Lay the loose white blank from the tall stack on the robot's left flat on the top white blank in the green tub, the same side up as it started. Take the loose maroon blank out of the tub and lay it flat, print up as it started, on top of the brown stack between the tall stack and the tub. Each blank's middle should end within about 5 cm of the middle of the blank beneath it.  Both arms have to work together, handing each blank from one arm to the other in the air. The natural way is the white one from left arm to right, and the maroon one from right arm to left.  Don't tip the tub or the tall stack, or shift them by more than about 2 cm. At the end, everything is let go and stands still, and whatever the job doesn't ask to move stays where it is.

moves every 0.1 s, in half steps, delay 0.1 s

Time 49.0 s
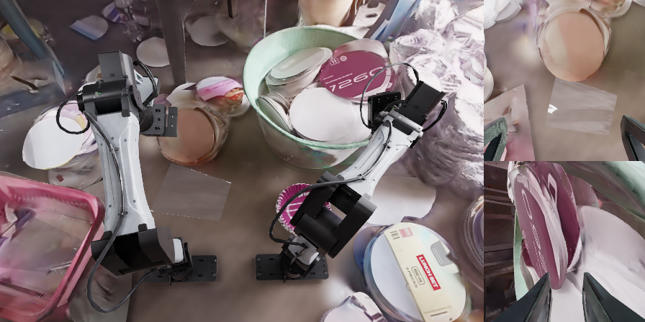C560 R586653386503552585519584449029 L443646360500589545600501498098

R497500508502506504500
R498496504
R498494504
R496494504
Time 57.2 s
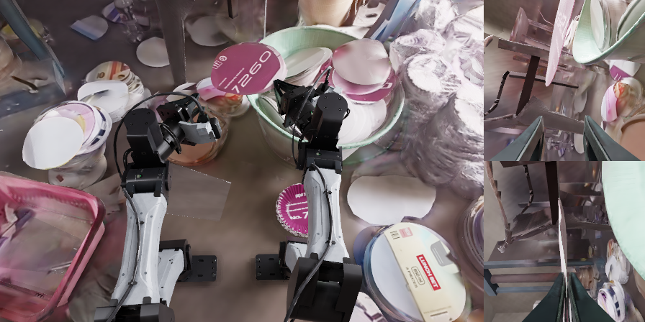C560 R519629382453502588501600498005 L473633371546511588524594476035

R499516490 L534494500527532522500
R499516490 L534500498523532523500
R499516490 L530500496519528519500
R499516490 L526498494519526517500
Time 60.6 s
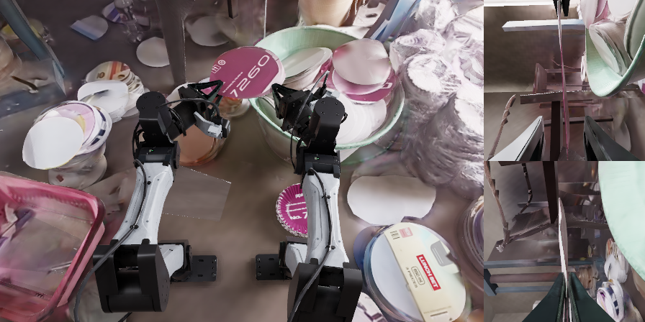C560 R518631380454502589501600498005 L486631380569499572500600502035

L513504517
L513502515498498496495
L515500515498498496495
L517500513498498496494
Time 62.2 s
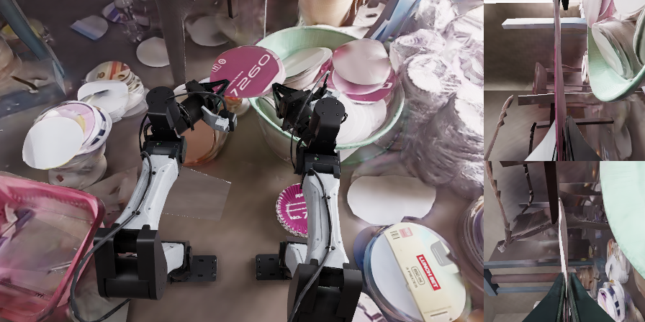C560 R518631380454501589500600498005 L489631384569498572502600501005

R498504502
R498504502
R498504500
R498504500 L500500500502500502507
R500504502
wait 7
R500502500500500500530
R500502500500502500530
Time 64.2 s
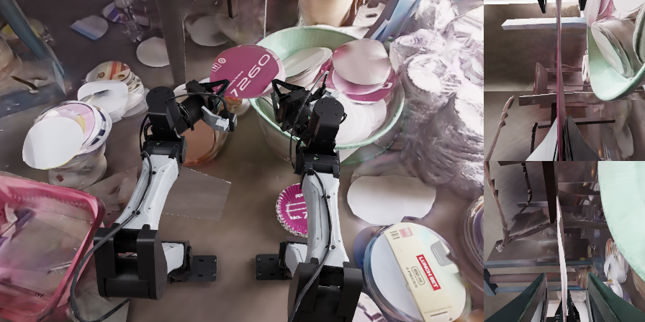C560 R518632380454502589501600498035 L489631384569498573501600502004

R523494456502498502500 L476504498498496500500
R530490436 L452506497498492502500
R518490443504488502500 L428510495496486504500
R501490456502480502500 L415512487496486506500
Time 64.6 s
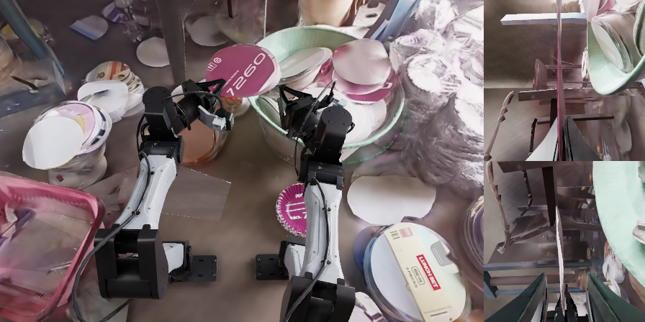C560 R522632375456502590501600498035 L485632385566498575501600501004

R492498468500476502500 L413514483499486508500
R490500475498478502500 L437516484500492508500
R491498477500480502500 L441526486499492508500
R491498481500482502500 L433536484497492508500
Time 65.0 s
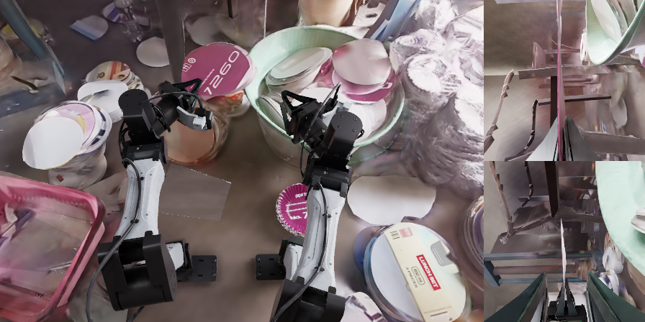C560 R523631370448502585501600498035 L470631384558500581498600502004

R493498482500484502500 L419544485495488508500
R495498486500488502500 L441538486495492508500
R497498490500490502500 L451552485495494508500
R500498494500494502500 L449566485497492508500
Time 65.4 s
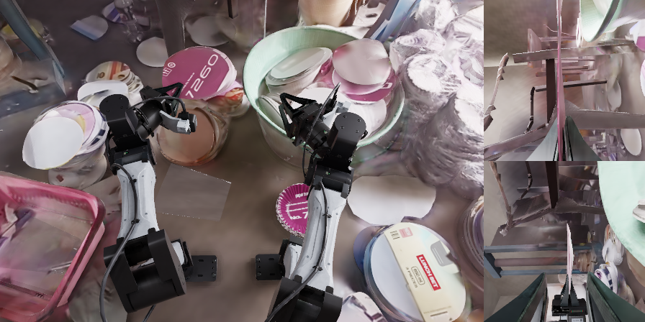C560 R522631369443501582501600499035 L458635384552503586495600500004

R500498496 L439578486495490508500
L453564489494492506500
L465574490496494506500
L473588492496496504500
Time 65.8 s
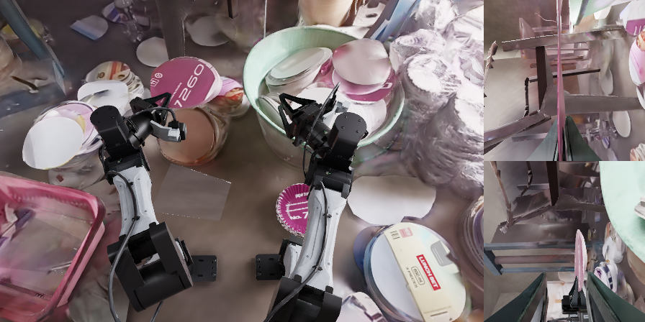C560 R522631368442501582500600499035 L450642383546504589491600500004

L469608492492494502500
L476592494490494501500
L483590491492496500500
L487592491496496502500
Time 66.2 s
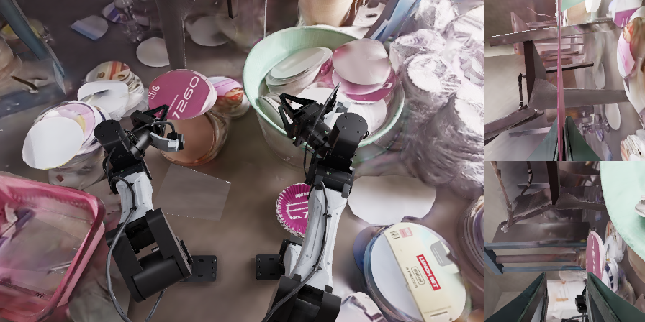C560 R522631368442501581500600499035 L447654383543505590489599500004

L485612491492494500500
L487598491490494499500
L487594491490492501500
L485594491494492502500
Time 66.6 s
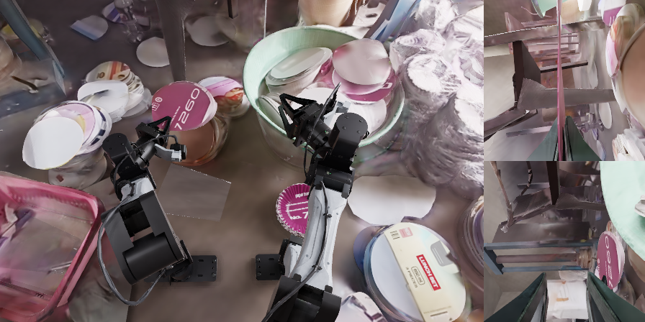C560 R522631368442501581500600499035 L446666382542505590488599500004

L483608491490490501500
L483596491488490499500
L485582489490492499500
L487568489494492500500
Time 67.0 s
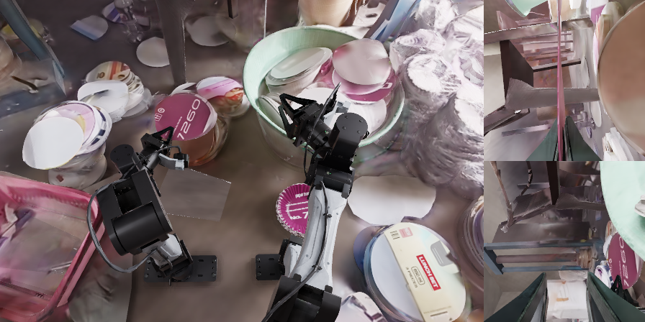C560 R522631368442501581500600499035 L445678383540506591487599499004

L489570489492492500500
L489564489492492499500
L491554489492494499500
L493546486492494499500
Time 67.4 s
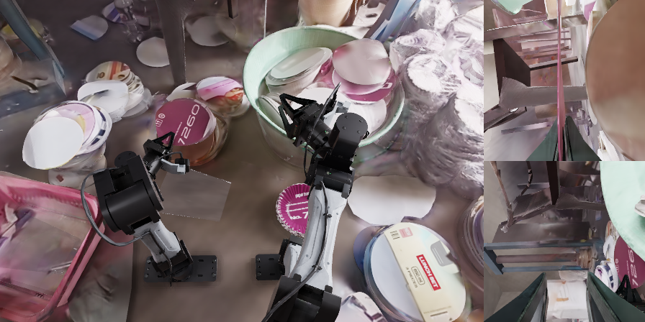C560 R522631368442501581500600499035 L445685383539507592486599499004

L493540486492494499500
L493538486494496500500
L493540486494496500500
L495540486494496498500
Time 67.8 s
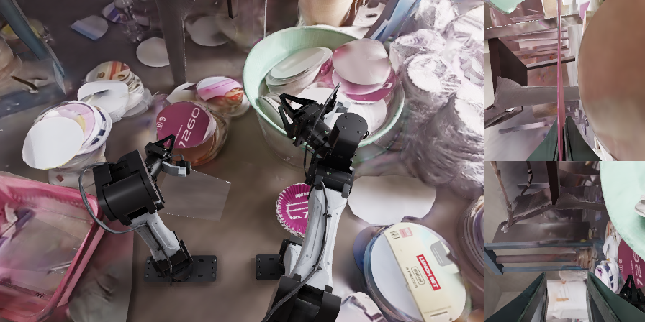C560 R522631368442501581500600499035 L444688383538507592486599498004

L495536486492496499500
L495530486492496499500
L495522486494496498500
L495522486494496498500
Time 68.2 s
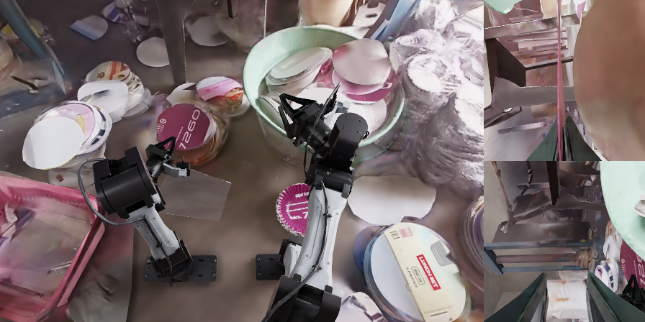C560 R522631368442501581500600499035 L444690383538507592486599498004

L495520486494496498500
L495518486494496498500
L495514490
L496510494
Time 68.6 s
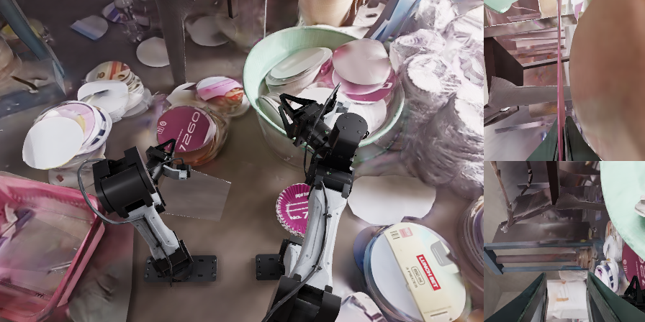C560 R522631368442501581500600499035 L444692382538509592487599496004

L498506496
hold
hold
hold
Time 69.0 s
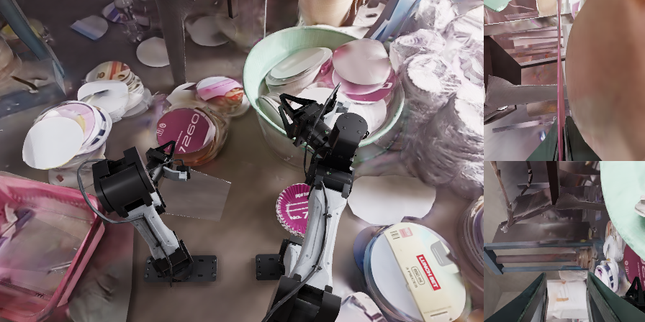C560 R522631368442501581500600499035 L444693381537510592487599495004

hold
L500498500500500500516
L500498500500500500516
L500498500500500500509
hold
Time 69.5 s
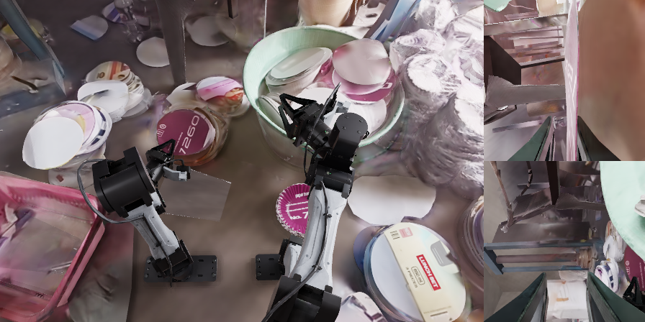C560 R522631368442501581500600499035 L444693381537510592487599495020

hold
hold
L500502502488496499510
L500506502478492497510
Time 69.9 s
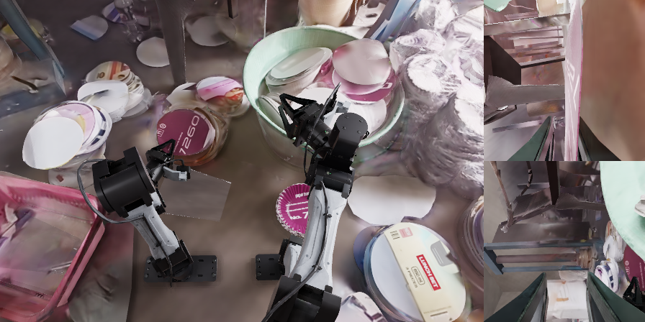C560 R522631368442501581500600499035 L444694381537512592488599492022

L498490506480488503505
L499484510480488507500
L501486516476486507500
L495480522478486507500
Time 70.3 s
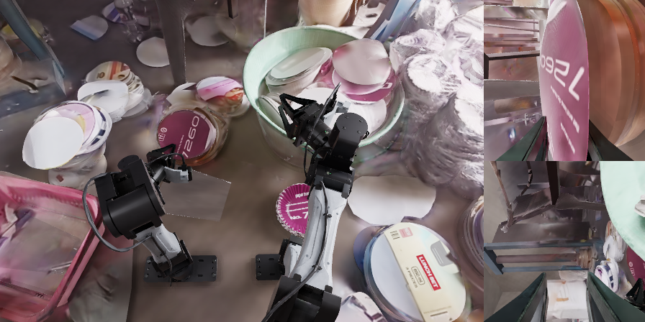C560 R522631368442501581500600499035 L444699379531530590495595470030

L489476519481486509500
L485476511482486507500
L479474491493490508500
L479472477502496508500
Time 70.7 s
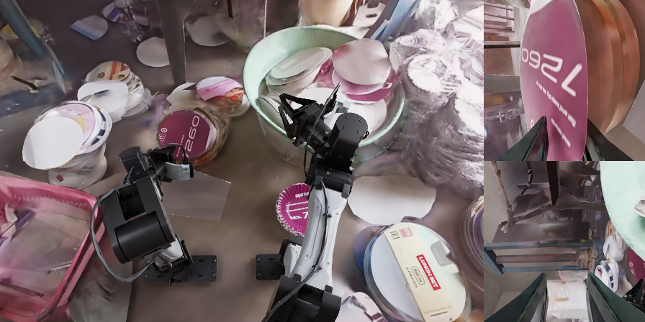C560 R522631368442501581500600499035 L443700377524546585498588453030

L478460469508492505500
L482458461506484502500
L486450461506474500500
L478442465508462498500
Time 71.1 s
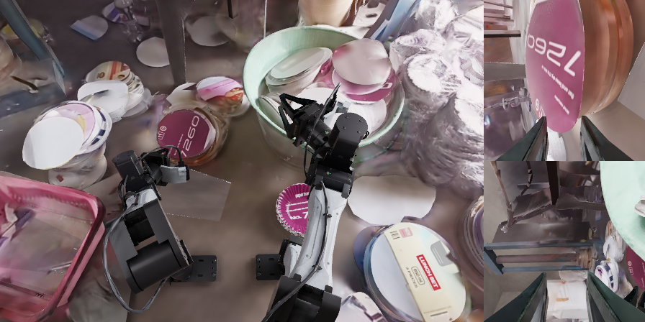C560 R522631368442501581500600499035 L439693371515545588498589454030

L456452471510454495516
L438464476512448495516
L424482477510448495507
L417484479514446497500
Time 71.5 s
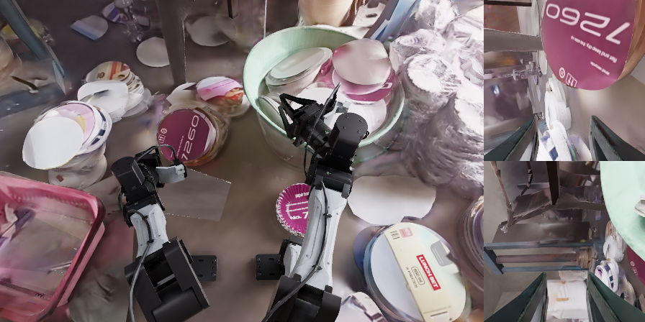C560 R522631368442501581500600499035 L431686366493539592507592461045

L413480479516448499500
L414482477516448497500
L414482477516448497500
L416484477518450499500
